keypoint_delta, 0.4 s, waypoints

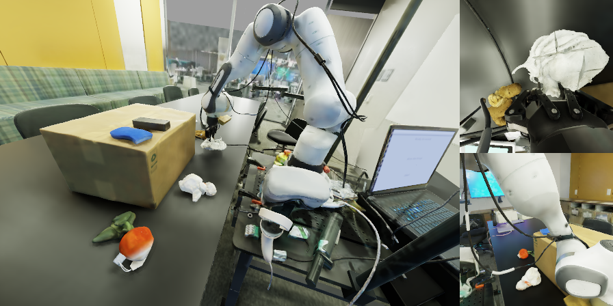R -68 431 913, -2 100 1, -34 0 -94, 45. Camera 512, 7 49 87, 99 -15 0

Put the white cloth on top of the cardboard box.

R508408488490500462522500535
